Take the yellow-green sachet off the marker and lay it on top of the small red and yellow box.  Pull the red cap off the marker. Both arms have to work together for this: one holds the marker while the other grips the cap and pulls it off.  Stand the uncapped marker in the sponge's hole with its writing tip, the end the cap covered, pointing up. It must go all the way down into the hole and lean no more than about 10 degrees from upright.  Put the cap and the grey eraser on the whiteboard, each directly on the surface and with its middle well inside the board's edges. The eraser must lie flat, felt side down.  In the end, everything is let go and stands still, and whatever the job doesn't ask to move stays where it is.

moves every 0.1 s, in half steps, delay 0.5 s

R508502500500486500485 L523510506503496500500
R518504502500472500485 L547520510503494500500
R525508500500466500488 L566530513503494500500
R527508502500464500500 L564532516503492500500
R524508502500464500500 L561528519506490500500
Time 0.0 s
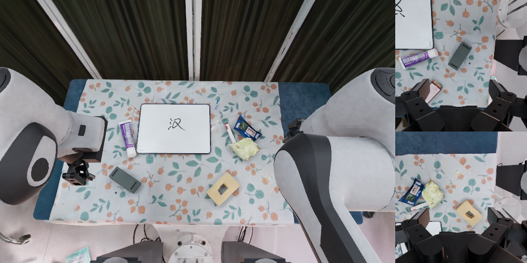C568 R558639286498600501497501400085e558557167 L434643286501600498500498400085e431556170

R525508503500464500500 L562530515504490501500
R525508503500464500500 L565530515503492500500
R525508503500464500500 L564530516503492500500
R525506503500462500500 L562528517504492499500
R525506503500462500500 L564528516503492500500
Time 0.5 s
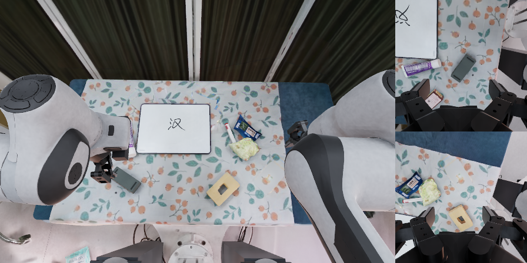C568 R564640286498600501528501404070e561557167 L448649290500600502507502400085e432554174

R525506503499464499500 L564528516503492500500
R527506502499464499500 L564528516504492501500
R525506503500464500500 L564528516504490501500
R527506502500464500500 L562528515504490501500
R528508503500464500500 L563528519503492500500
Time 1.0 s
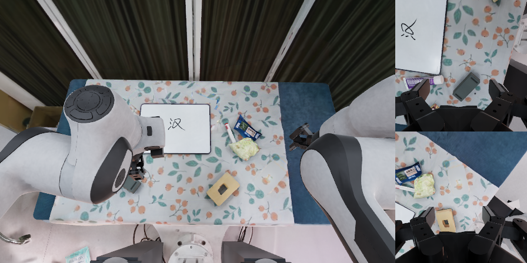C568 R569642286498600500557501418070e565557168 L463656293500600505513505401085e434552181

R525508503500464500500 L562528517504492501500
R527506504500464500500 L562528517504492501500
R525506503500464500500 L562528517504492501500
R525506503500464500500 L562530517504492501500
R525506503500464500500 L561530519503492503500
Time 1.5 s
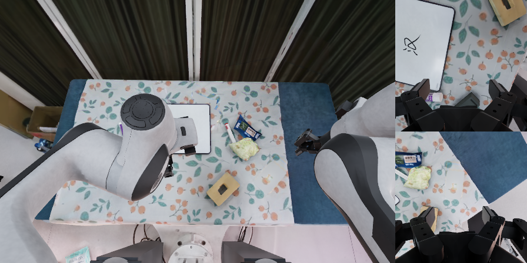C568 R576644286499600499581501442070e569557169 L479663297499600508521508403085e438550192

R527506504501464499500 L562530517503490503500
R528506503501464499500 L561528519504490501500
R527508502500464500500 L562528517504492501500
R527506502500464500500 L561528516504492501500
R525506503500464500500 L562528517504492501500
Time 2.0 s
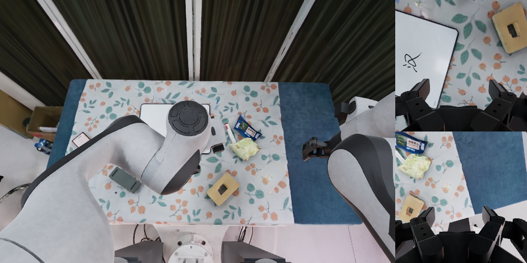C568 R582645287499600499596501473070e573557170 L496670300497599512528512405085e443549206

R525506503500464500500 L562528517503492503500
R525506503500462500500 L564530516503492503500
R528506503500464500500 L563528519503490503500
R527506502500464500500 L562528517504490501500
R527506502500464500500 L562528517503492503500
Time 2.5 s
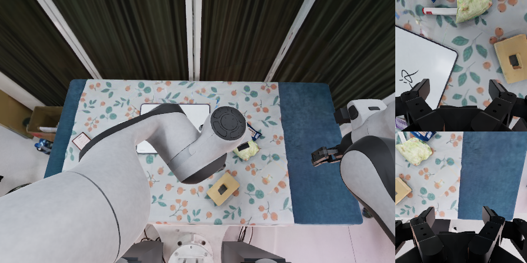C568 R589647287499600499600501508070e577558170 L512677304495599515536516408085e446552223

R525506503501464499500 L562528517504492504500
R527506502501464499500 L561530519504492504500
R524506502500466500500 L558528516504492501500
R521504502500470500500 L548524515503492503500
R517502503500478500500 L537516514503494503500
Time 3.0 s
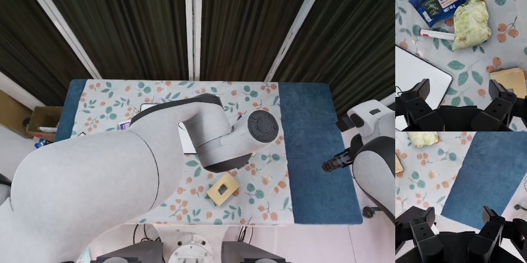C568 R596649287499600499591501542070e581559171 L528685308492598517543519412085e452559240

R514502500500482500500 L531514512
R514502500500482500500 L525512509501496501500
R511500500500486500500 L520512506
R508500500500488500500 L520510506
R508500500500490500500 L516508504501498501500
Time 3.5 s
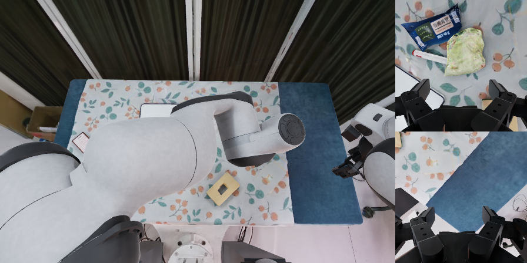C568 R602650287500600500574500568070e585560171 L543691311489597519548522415085e461568249

R507500499500492500500 L511508506
R511502500500488500500 L507506501
R513502502500482500500 L501504501
R514502500500482500500
R508500500500490500500
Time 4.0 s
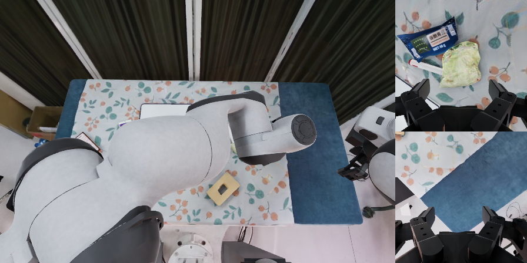C568 R604651287500600500563500577070e586561172 L549694313488597520550524417085e465573252

hold
hold
hold
L499526504
L497552508500498500500
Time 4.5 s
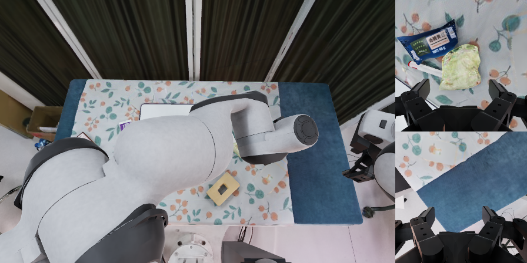C568 R607652287500600500553500585070e588561172 L549695313487597520550524417085e467574253

L498564513
L497556514
L497538511
L497536508
L500524506501500499460
L500512506501500499460
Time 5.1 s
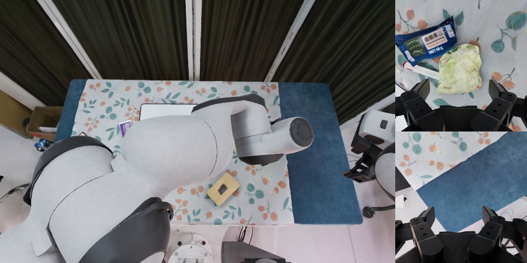C568 R607652287500600500552500585070e588562171 L549702314487597520551524417085e468577255

L500500503500500500460
L500500500500500500460
L499502499500500500460
L499502499500500500460
L499502499500500500460
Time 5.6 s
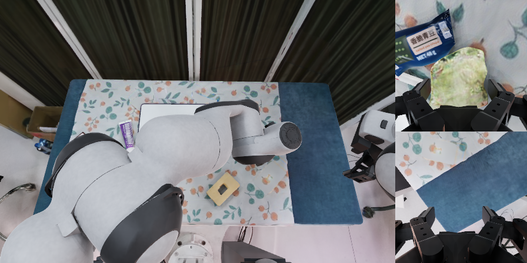C568 R607652287500600500552500585070e589562171 L548711316487597521551524417073e471582258

hold
L500476500
L500450500
L499418499
L497408497
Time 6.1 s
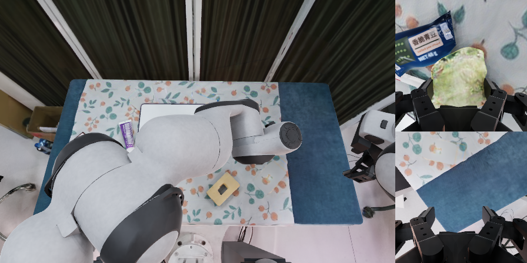C568 R607652287500600500552500585070e589562171 L548711316487597521551524417068e470581258

L497446497
L499486499
L499510499
hold
L501492504
L500496500
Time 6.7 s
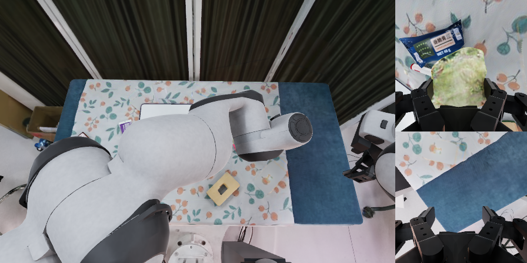C568 R607652287500600500552500585070e589562171 L548696316487597521551525418068e467575253

hold
hold
hold
hold
hold
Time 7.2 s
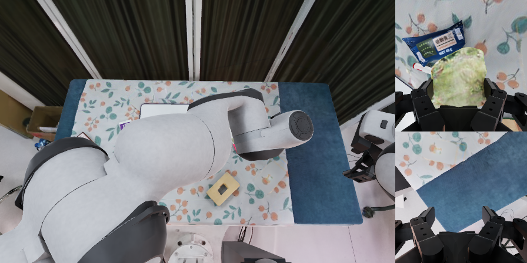C568 R607652287500600500552500585070e589562171 L548696316487597521551524417068e467574253

R480512508501506504462 L477488500499490499490
R459526518504512507462 L453476501497478500490
R450534521506512509465 L431472501497474500490
R459532518506510509473 L428478498497476500490
R467522515504510507482 L436490495497478497490
R467522515506510506490 L436494498497480497490
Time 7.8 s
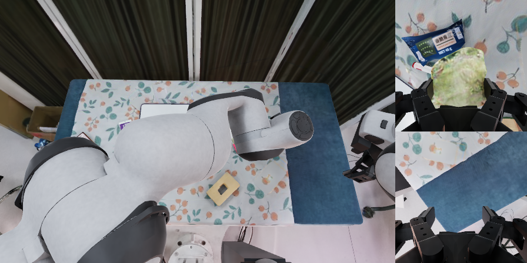C568 R607652287500600500553500585069e589562172 L547696316487597520552524418068e466574253

R463526517506510506500 L432496499499482499490
R463528517506510506500 L431498498499484499490
R466526517506510506500 L431498498500482497490
R465524518506510506500 L429498499499480499490
R465526515506508506500 L431498498499480499490
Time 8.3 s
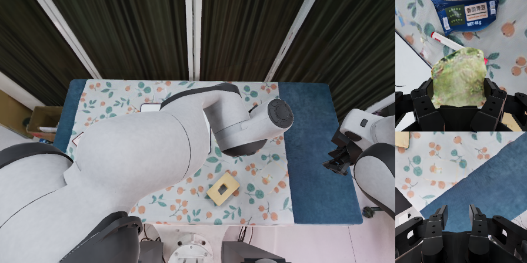C568 R596658292493600505562501579033e590561174 L531691317484598515569522431068e459567248

R466526517506508506500 L432498499497478497490
R465526518506510506500 L432498499499478496490
R466526517506510506500 L432498499499478499490
R465526515506510506500 L432500499499478499490
R465526515507510507500 L432500499499478499490
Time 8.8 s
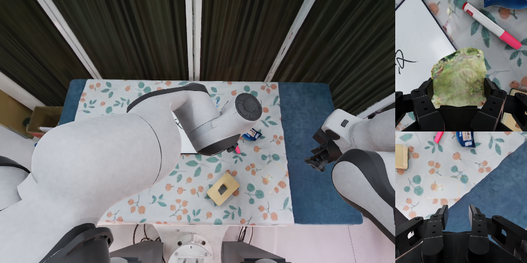C568 R586664296488599511568500573032e590560178 L512691317483598510580520444068e453562244

R466526517507510504500 L432498499500480497490
R466528517507510504500 L431498498500480497490
R466528517507510504500 L434498498499478496490
R466526517506510506500 L432498499499478496490
R467526515507512504500 L431498501500480497490
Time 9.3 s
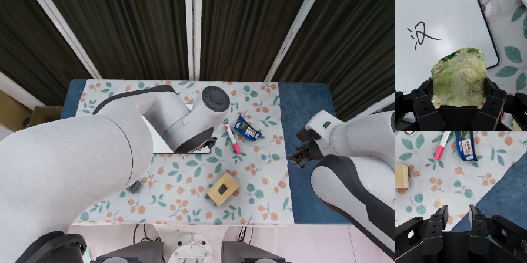C568 R577670300484597517574501567032e589558184 L494691318483598505590518461068e447558240

R466526517507512504500 L432498499500480497490
R467526515507510504500 L435498500500478497490
R467526515507510504500 L434500501500478497490
R467526518507510504500 L432500499500478497490
R467528515506510503500 L432498499500478497490
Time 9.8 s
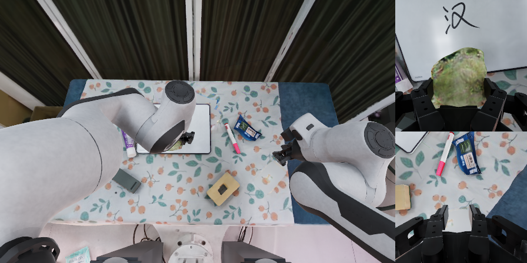C568 R567676304481595524580500560032e587555192 L476691318485599501597515480068e442556236

R469526517508510503500 L432498499500480497490
R469524517508510503500 L434498501500480497490
R469528514508510503500 L435500500500478497490
R472526517507512501500 L434498501500478497490
R472526517507512501500 L434498501500478497490
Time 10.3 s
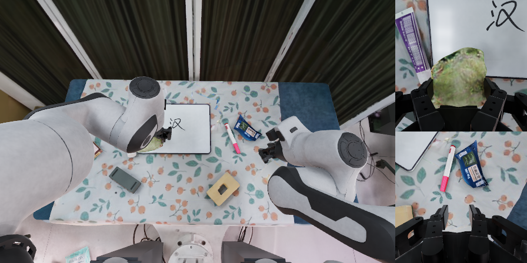C568 R558682308480593531585501552032e583553204 L457691318487599497599513500068e438554234

R472524517507510501500 L434498501500480497490
R474522517508510503500 L434498501501480496490
R479520518508510500500 L434498501501478496490
R476520515508510500500 L434500501500480497490
R489512511506506500500 L434500501500480497490
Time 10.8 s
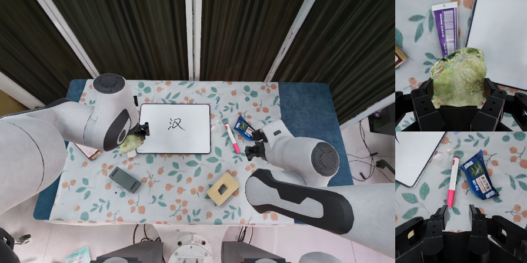C568 R548688312480590539590501545032e578553219 L439692319490599495597511521068e434554233

R503504506 L435500502500478497490
R516498504 L434500504500478497490
R507496504 L434502504500480497490
R503496503 L434504504501480499490
R506498503 L436504504501480499490
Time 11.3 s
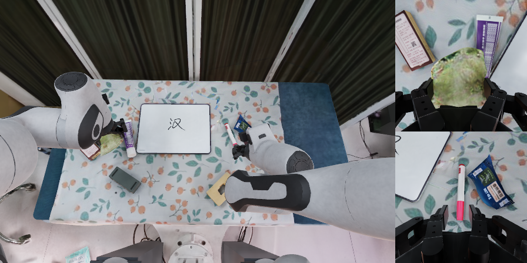C568 R539694315481587546593501537032e573556233 L419691319494600493591508541068e429554233

R504498501 L443516502503480497490
L449528505501482496490
L465544504500490497490
L477546505
L493542504
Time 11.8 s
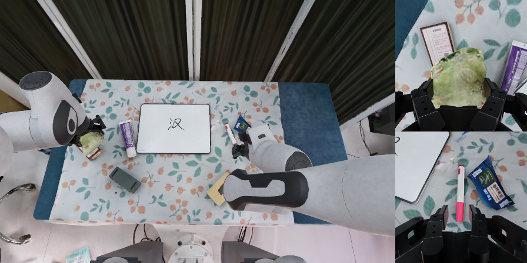C568 R540694316481587546593500537032e573556234 L403692319496600493582507557068e426555235

L494536503
L496522501500500500517
L497510503500500500517
L500500503501500501517
L499500501501500501511
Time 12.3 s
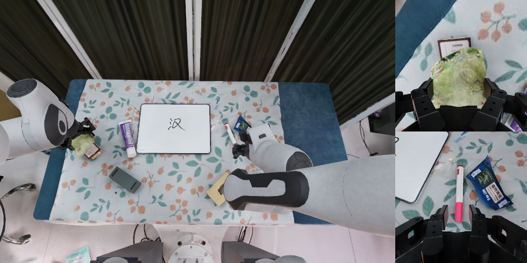C568 R541694316481587547593500537032e573556234 L393701320499600493576505565068e422559242

hold
hold
L500474503
L501448504
L511428494497498497485
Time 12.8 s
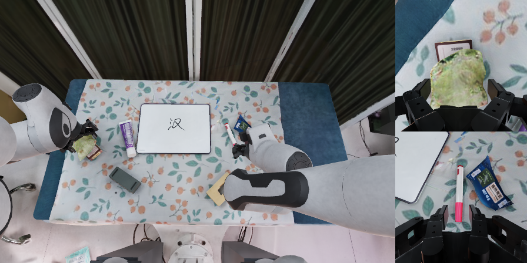C568 R541694316481587547593500537032e573556234 L392706320499600494576505565085e421561245

L520430483494494494485
L520454483496496496488
L531478472496494493500
L547492457492488489500
L550494454490488487500
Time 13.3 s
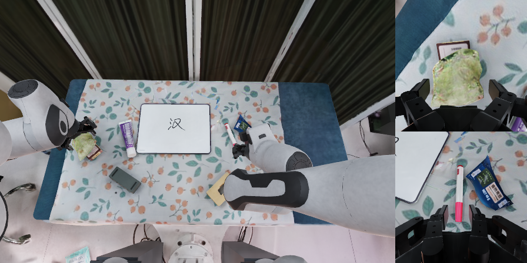C568 R541694316481587547593500537032e573556234 L393699320499600494576505565083e422559242

L550488459492490489500
L551492455492488489500
L550494457493490490500
L548494458496490490500
L553494457494490489500
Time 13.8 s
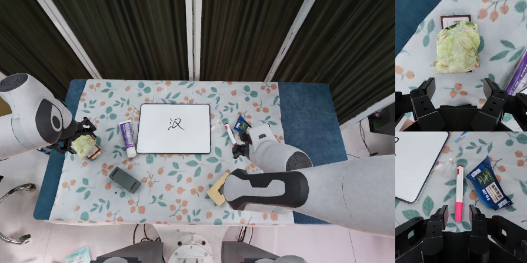C568 R541694316481587547593500537032e573556234 L401691313506599488571504570070e425554232

L550498457494490489500
L546500464493488487500
L538504468493488487500
L534504472494492489500
L528502478497494491500
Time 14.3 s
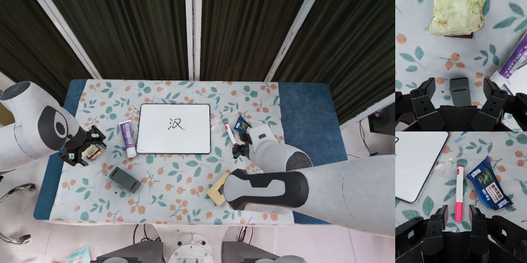C568 R541694316481587547593500537032e573556234 L413689302517597482565503576070e427552226

L518498487497494494500
L513502490499496496500
L514506492499496496500
L517508489497496494500
L514506492499496496500
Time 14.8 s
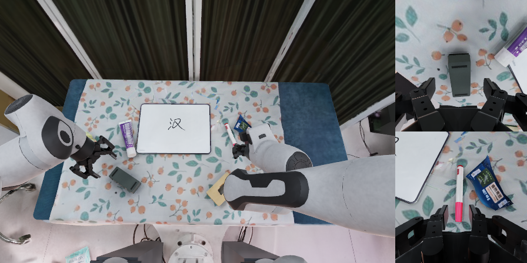C568 R541694316481587547593500537032e573556234 L424690293528593479558501582070e428551222

L511506494499496496500
L513506493
L513506493499498496500
L509504497
hold
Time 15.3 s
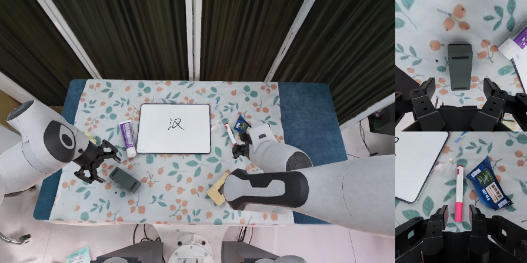C568 R541694316481587547593500537032e573556234 L427691290533592478554501584070e429550221

hold
hold
R494514517500504500500 L500518500
R487528532500510500500 L503536500
R480542539500508500500 L509548494
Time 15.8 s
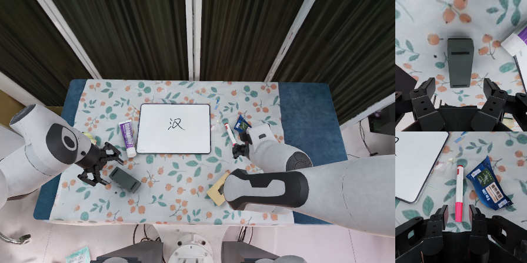C568 R541694316481587547593500537032e573557235 L429693288535591477553501585070e429551222

R487544532 L516544493
R498546527 L520538492
R496546527 L517540492
R490540524 L516536493
R493536521 L511530494
R497522514 L509516497501500499460
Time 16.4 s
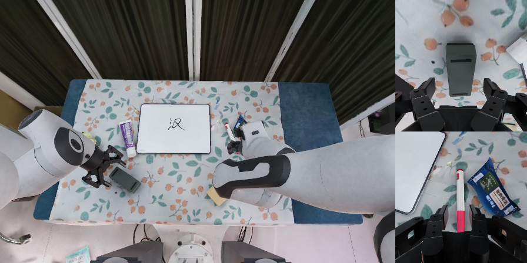C568 R538699321484587547595500532032e571561244 L430700287536590477553501585070e428552228

R499514510 L504510499500500500460
R499508504500500500468 L503502500500500500460
R499508501500500500468 L503500500501500501460
R499506501500500500471 L500500500500500500460
R500504503500498500479 L501500499500500500460
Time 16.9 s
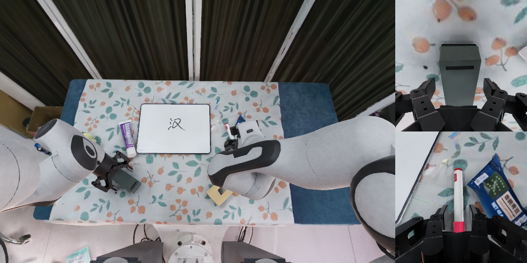C568 R537709326484587547595500532032e574570256 L434708285536591477553500585068e428555235

R499504501499498501486 L501500499500500500460
R499504501499500501486 L501500499500500500460
R500504500500500500486 L501474499
L500448500
R500488500 L500424500
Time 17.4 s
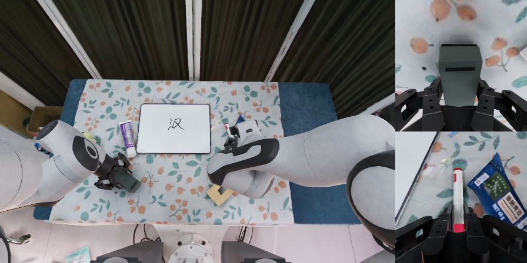C568 R537710327484586548595500532014e574572257 L434709285536591477553500585045e428555235

R500474500 L497424497
R500468500 L499448496
R500460497 L497476497
R500458494
R501456496 L499504499
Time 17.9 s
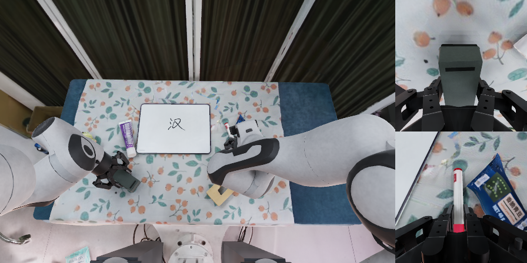C568 R536710327484586548595500533014e574571257 L435702286536591478553500585045e429553230

R501472496 L497500503
R500480497
R500482497
R501476496
R501480496
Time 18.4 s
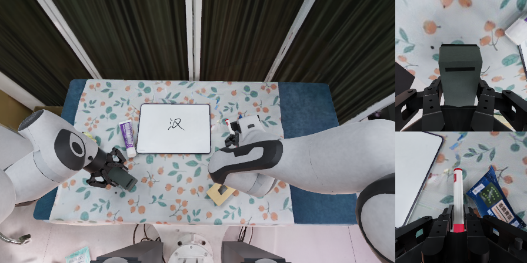C568 R536701328484586548594500533014e571565250 L435694285536590477553500585045e430550220

R503484497
R501484499
R500482497
R499486496
R501494496
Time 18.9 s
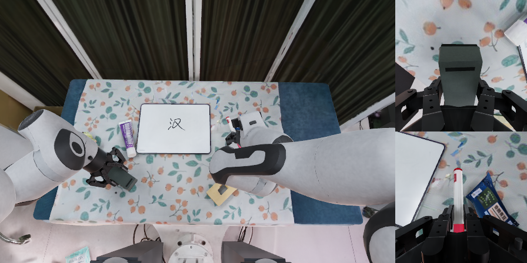C568 R536696328484586548595500533014e569560243 L434694285536591478553500585045e430550220

hold
hold
hold
hold
hold
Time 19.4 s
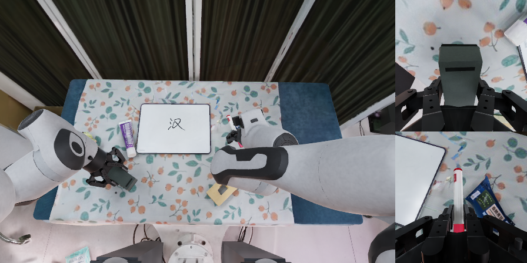C568 R536693328484586548595500533014e567558239 L434694285536591477553500585045e430550220

hold
hold
hold
hold
hold
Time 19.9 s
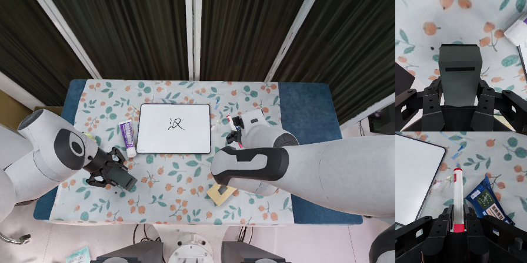C568 R537693327484586548595500533014e567557238 L434694285536591477553500585045e430550220

R497478486490506499490 L510490516500514500490
R495458472482514496490 L520478534500528500490
R492438463477518491490 L528476551499534501490
R485440462479518493490 L525484548499536501490
R490450456476518496490 L526494550500536500490
R492452455476518496490 L531492557500534500490
R486460455475518497490 L535494561499530501490
R485472456473520498490 L533498560499528501490
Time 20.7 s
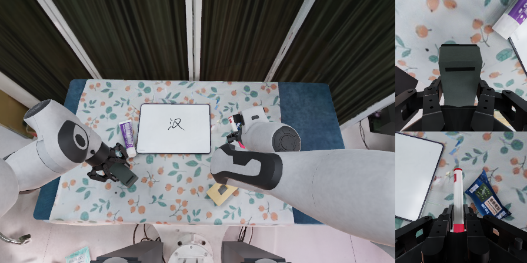C568 R536687324488591541596500526014e557553228 L437691290532591473564500576045e430551222

R490486467470522501490 L532502561499530499490
R496490479470522501490 L532502561499532499490
R494492483470522501490 L533500562500534500490
R489494480472520503490 L535500561500534500490
R487498479470520504490 L535504558499534501490
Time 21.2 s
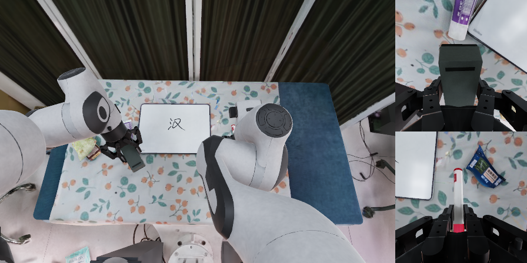C568 R534675311499598520600499509014e533552201 L445689304522591464585500552045e432555235

R487500479470522507490 L532508561499536501490
R489500480472522508490 L528518554500534500490
R489502477472520508490 L525522543500530500490
R486504469473520510490 L517534528500516500490
R483506469473522513490 L515540524
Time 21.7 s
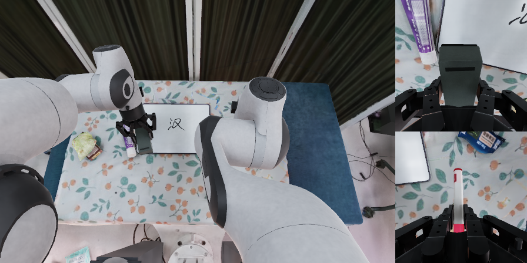C568 R533674303500600493599499487014e531553203 L453689320510591459597500523045e435562249

R486506469473522513490 L510548516
R485508473474520514490 L508550511
R489506477476520515490 L507542507
R487506476474522517490 L507536507
R487506479474522517490 L504520504501500501525
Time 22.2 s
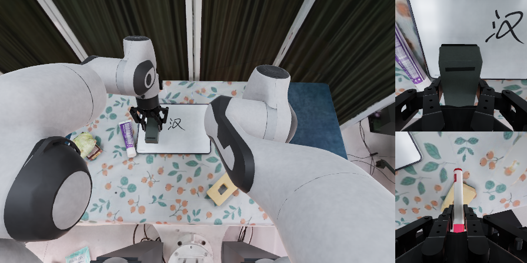C568 R531675295489594467594499466014e540551214 L459696331500590457600500499045e438571260

R489508483476522518490 L503510503501500501525
R490508484477522520490 L504500501500500500525
R492508486479522521490 L503500500500500500519
R492510486479522521490 L503500500500500500511
R489512486480522522490
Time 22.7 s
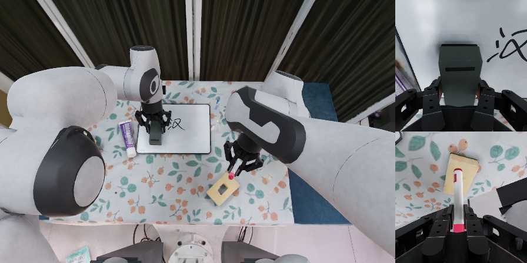C568 R529677286469581449585499447014e556552224 L460708333500590457600500499045e439578266

R490512487481520521490 L504474513
R492512489486518520490 L503450523
R493506496494510511490 L505430525500500500466
R494502503 L510430518500500500466
R494498506 L510454510500500500469
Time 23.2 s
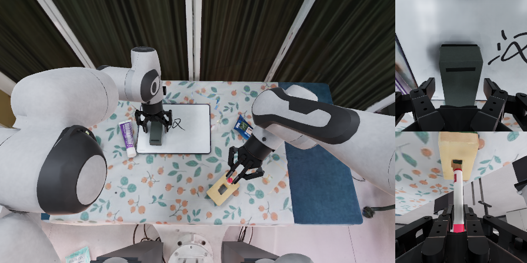C568 R527680281446561443572499431014e577557232 L460708333499590457600500499070e440578267

R493498504 L521466487504508499478
R496500504 L533468471507514499486
R496500504 L546466455511516500495
R497502503 L544468454510516501500
L539476454508516500500
